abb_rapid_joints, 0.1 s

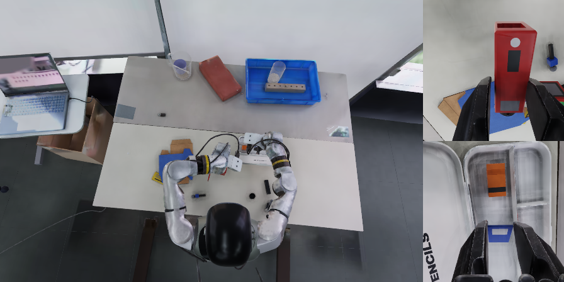R joints -70 -39 57 49 3 14 71, 374 -156 48, 10 22 -97, 99 -15 7, 21. L joints -108 29 -89 -1 -30 65 -76, 253 27 132, -10 9 -99, -97 20 11, 26. Camera 43 50 1084, 32 0 -95, 3 -100 1
T_ROB_R: MoveAbsJ [-70.2,-38.6,56.6,48.5,2.9,14.3,71.3], vmax, fine, tool0;
T_ROB_R: g_MoveTo 20.9;
T_ROB_L: MoveAbsJ [-107.7,29.2,-88.8,-1.1,-30.3,65.2,-75.8], vmax, fine, tool0;
T_ROB_L: g_MoveTo 25.9;

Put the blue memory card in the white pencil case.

T_ROB_R: MoveAbsJ [-69.3,-36.9,57.3,51.6,2.1,12.4,70.1], vmax, fine, tool0;
T_ROB_R: g_MoveTo 16.0;
T_ROB_L: g_MoveTo 0.0;
